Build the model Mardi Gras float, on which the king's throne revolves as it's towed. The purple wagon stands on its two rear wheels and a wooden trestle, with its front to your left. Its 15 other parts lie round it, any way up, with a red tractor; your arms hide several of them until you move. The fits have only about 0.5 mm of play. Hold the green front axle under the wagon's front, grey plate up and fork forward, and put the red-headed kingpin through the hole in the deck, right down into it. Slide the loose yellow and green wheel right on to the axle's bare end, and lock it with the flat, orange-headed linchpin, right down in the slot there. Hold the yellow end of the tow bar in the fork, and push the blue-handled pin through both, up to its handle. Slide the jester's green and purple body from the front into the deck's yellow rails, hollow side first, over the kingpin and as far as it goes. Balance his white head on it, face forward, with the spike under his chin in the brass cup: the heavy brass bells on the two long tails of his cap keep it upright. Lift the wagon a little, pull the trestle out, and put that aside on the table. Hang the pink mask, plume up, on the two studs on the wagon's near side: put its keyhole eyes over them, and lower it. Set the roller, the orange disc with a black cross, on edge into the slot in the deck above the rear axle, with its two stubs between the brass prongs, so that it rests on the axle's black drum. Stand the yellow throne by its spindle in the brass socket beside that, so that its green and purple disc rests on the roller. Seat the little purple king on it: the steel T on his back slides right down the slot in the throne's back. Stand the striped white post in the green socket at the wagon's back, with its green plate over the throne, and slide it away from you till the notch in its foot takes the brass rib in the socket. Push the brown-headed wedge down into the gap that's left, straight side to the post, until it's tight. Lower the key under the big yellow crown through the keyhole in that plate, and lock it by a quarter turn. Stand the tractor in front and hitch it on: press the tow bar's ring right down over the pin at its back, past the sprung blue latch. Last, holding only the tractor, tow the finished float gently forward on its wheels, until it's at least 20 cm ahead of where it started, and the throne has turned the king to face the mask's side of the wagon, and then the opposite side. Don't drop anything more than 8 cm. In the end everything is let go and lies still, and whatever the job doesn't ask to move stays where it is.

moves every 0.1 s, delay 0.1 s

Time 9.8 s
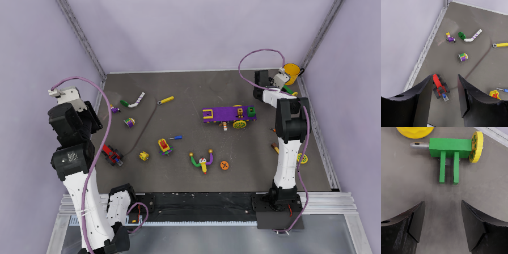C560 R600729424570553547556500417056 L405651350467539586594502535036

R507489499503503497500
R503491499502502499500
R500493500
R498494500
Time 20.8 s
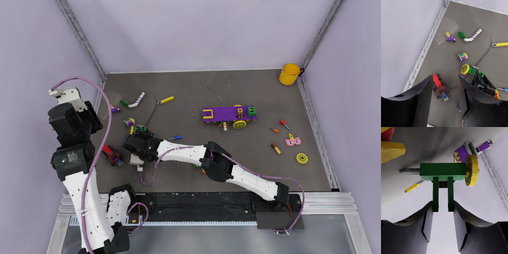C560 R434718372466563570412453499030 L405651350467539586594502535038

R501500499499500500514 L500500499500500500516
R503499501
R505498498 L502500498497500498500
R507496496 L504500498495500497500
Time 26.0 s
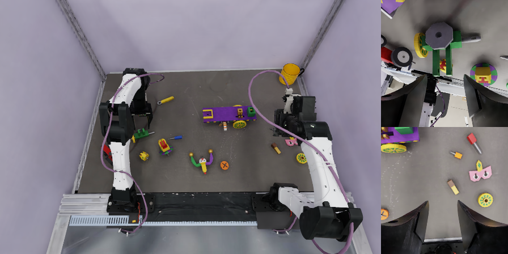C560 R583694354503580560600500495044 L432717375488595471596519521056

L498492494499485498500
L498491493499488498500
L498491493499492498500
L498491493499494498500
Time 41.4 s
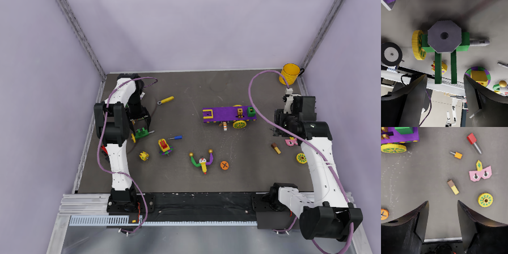C560 R583694354503580560600500495044 L431721371495595468591517537056

L500497503
L500497503
L500497503
L501497503
L500498502
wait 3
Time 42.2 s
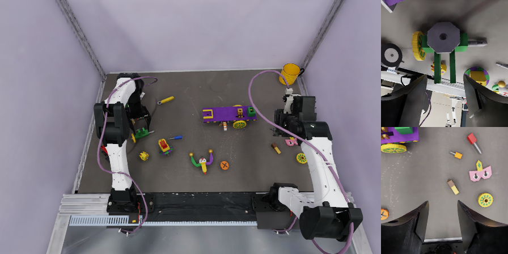C560 R583694354503580560600500495044 L431721372495595469591517537056

L501505500501495500500
L501511501502491499500
L500512497501492499500
L500513492498494499500
L501509492498497499500
L503506494498498499500
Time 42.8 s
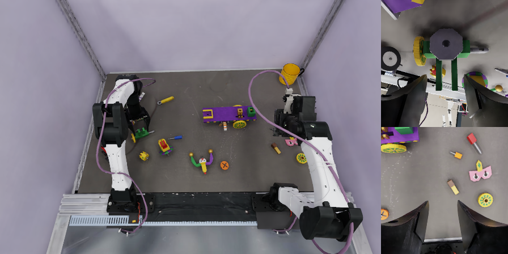C560 R583694354503580560600500495044 L430724372496595470589517541056

L504504495
L504502496
L504502495498498499500
L504502495498498499500
L503502495
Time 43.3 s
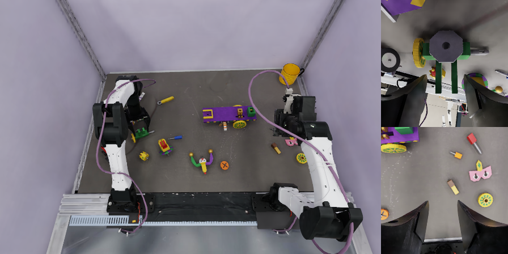C560 R583694354503580560600500495044 L430724372496595470589517542056

L503501496
L503500498
hold
hold
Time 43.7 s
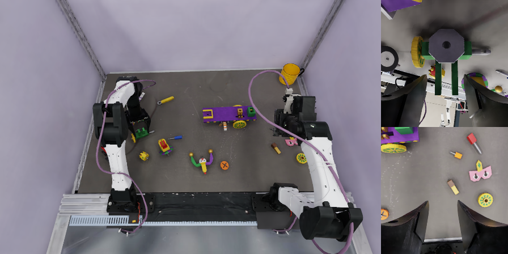C560 R583694354503580560600500495044 L430725371497595469589517543056

hold
hold
hold
L499500500500500500460
L499500500500500500460
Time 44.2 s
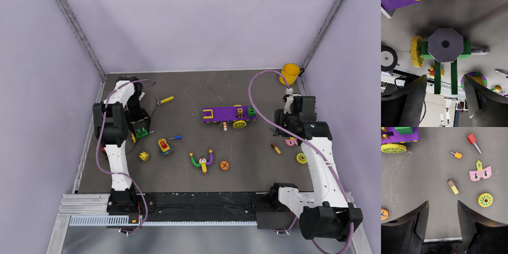C560 R583694354503580560600500495044 L430725371497595469589517543051

L499500500500500500460
L500500500500501500470
L500500499499501500470
L500499498499500500470
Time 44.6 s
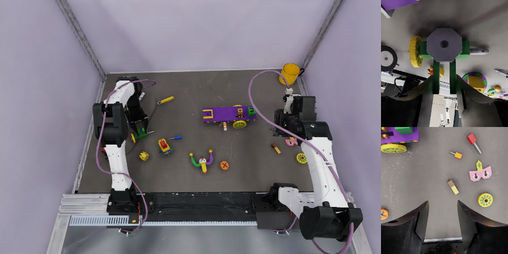C560 R583694354503580560600500495044 L431725371497595469589517543031

L499494497
L500490497498501499490
L503484498499503497490
L506478499500506495490
L511473504504510491490
L515469507506514487490
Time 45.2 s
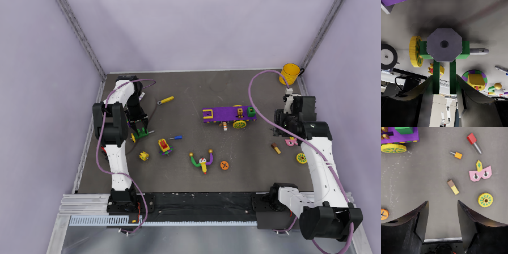C560 R583694354503580560600500495044 L431723371499595469590515542031

L522467511511520482490
L527467515513525478490
L534469519518531475490
L539471523522535473490
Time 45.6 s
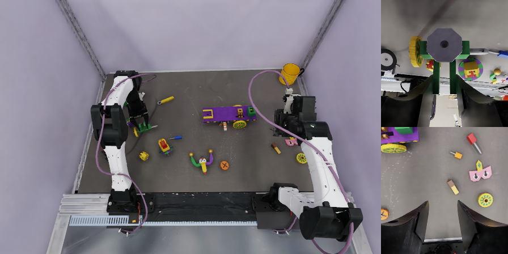C560 R583694354503580560600500495044 L435716375508597478596498528031

L542476525525537472490
L544479530529539472490
L544483533532539472490
L544486535534539473490
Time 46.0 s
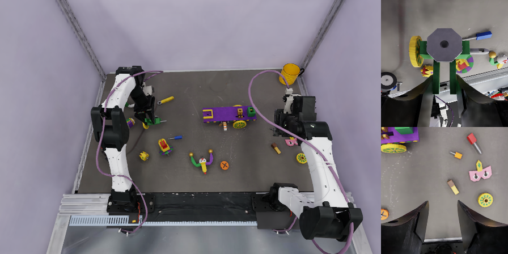C560 R583694354503580560600500495044 L444711378524596488597476500031

L545490535536539474490
L546494533537539475490
L548499532538539476490
L549501534540539476490
